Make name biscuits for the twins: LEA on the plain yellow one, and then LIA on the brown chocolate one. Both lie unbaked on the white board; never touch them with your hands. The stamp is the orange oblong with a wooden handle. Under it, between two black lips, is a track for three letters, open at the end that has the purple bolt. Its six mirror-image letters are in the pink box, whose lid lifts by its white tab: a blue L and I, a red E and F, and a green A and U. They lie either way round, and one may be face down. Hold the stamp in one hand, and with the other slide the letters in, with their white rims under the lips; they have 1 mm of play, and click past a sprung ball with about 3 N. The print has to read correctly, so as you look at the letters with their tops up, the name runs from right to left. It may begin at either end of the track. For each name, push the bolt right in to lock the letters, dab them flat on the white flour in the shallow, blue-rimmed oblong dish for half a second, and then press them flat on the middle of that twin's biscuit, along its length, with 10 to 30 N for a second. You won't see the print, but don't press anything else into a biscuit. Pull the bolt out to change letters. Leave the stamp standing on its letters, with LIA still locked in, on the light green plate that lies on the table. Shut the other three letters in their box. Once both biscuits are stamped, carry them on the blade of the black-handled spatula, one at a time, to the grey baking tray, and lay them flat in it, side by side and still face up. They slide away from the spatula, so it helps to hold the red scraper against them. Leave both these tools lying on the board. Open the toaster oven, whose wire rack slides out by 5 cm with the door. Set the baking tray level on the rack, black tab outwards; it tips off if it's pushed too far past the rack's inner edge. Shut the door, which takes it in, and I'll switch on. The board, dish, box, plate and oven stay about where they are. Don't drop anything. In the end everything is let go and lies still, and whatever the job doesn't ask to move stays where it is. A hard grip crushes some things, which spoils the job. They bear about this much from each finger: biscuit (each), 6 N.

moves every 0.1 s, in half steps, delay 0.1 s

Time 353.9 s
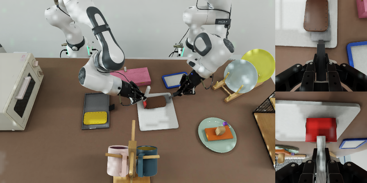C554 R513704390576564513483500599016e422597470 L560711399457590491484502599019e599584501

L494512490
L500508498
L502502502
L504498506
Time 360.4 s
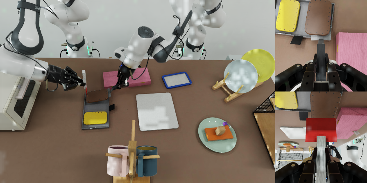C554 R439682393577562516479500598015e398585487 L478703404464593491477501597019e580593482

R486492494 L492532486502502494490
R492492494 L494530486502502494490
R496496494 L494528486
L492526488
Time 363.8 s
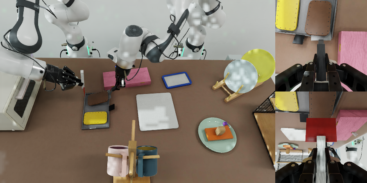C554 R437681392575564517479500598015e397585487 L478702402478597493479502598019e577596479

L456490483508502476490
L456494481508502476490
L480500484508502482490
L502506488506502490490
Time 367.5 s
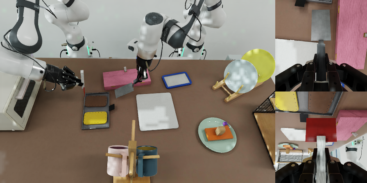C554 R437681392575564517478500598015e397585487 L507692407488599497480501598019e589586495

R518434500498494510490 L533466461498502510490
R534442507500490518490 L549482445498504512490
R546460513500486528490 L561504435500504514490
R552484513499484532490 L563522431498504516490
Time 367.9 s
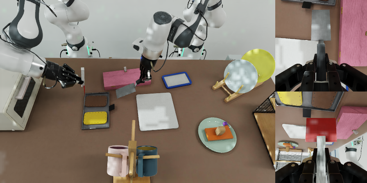C554 R440674390572567517475502597015e398585488 L511688401482598496481501598019e591586496

R552500509499484536490 L561532431498504516490
R548512505497484536490 L557536431498504516490
R546516503497484536490 L551538429498506514490
R544518499495486536490 L549540425500506516490
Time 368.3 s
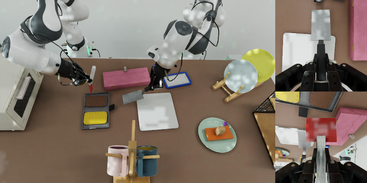C554 R449674392559578522465499594015e401584489 L522690392473596495483501599019e593586494

R544520495495486536490 L545544423500506516490
R546522491493484534490 L545544419500506516490
R546524489491484534490 L543544415500506516490
R546524487489484534490 L541540413500506516490
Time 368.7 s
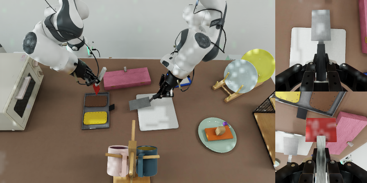C554 R458678392542587524456497590015e405585488 L534695381464593494486501599019e595587489

R546524487489484532490 L539540409500506516490
R546522489487482532490 L539542409500506516490
R546520487487482532490 L539544409500506518490
R552522487483480534490 L529562422502506516490
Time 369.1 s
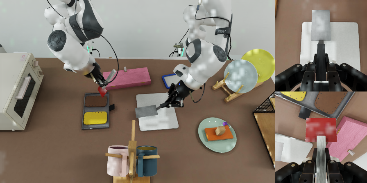C554 R465681392529593522447496585015e408586486 L542699372458590492488503599019e596590482

R560524485481478534490 L521580434504506512490
R548520485484484528490 L505572454506506508490
R554522485482480526490 L491564468504506506490
R556524481478476528490 L482552476504504504490
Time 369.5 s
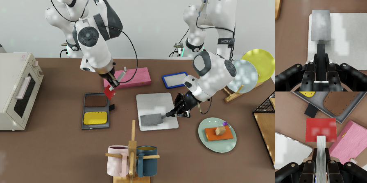C554 R476685392511598516436495577015e414588483 L548709365453588493489502599019e597594474

R564526481472472530490 L480542480
R576528483470470530490 L480536482
R582528483468468527490 L480528482
R580528481468466525490 L480522482
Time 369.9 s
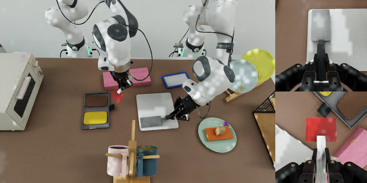C554 R486689391498600504426496567015e419590482 L548712364452588494490501599019e596596471

R578528479468464521490 L482518482
R578528477468464517490 L482514482
R578526477468462515490 L484514484
R578526477468462513490 L488512488
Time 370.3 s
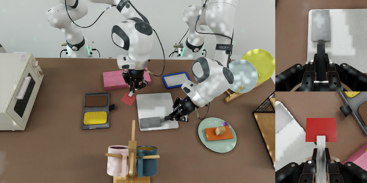C554 R499694391490599487413497549015e426593481 L546713363452587494490501600019e596597469

R578524479468462511490 L494510494
R580524479468460509490 L500506500
R580524479468460505490 L502502504
R580524479470458504490 L504498506
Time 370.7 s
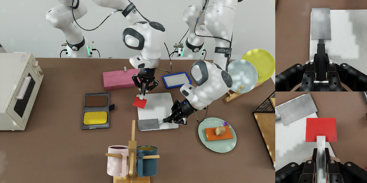C554 R514699389491594467403499525015e432596480 L545715361451587494490501600019e596599467

R578524481472456502490 L504496506
R576524483472456500490 L504496506
R564538485476460500490 L504496506
R550548489480466502490 L504496506
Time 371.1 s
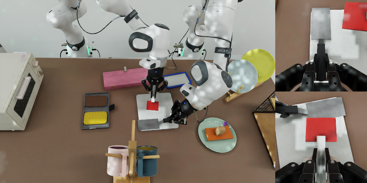C554 R525703388499589455400502505015e436599479 L545715361451587494490501600019e596599467

R534552489484474502490 L504496506
R518538488488482502490 L504496506
R506532488492492502490 L504496506
R498524488494498500490 L502496506
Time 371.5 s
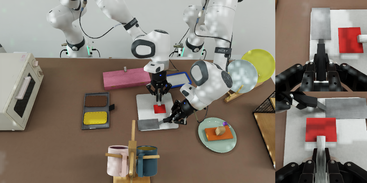C554 R532711388506587450400501491015e440602477 L545715361451587494490501600019e596599467

R494520488494500500490 L502496506
R494518488494502500490 L502496506
R494518488494504500490 L502496506
R494512490494504498490 L502498504
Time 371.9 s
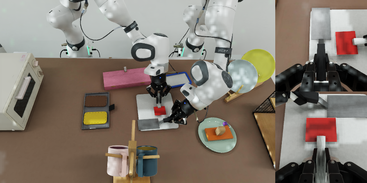C554 R532716388506587450401500488015e442604475 L545715362451587495491500600019e596599467

R496510490494504498490 L502498504
R494510488494504498490 L502498504
R494512488494504498490 L502498504
R494510490494504498490
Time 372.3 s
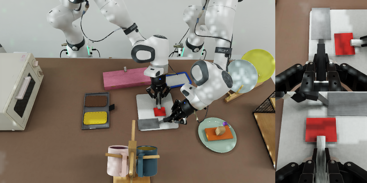C554 R533718388507586450401501488015e443605475 L545715362451587495491500600019e596599467

R494506490496504500490
R494500490496504500490
R494496490496504500490
R494496490496504500490
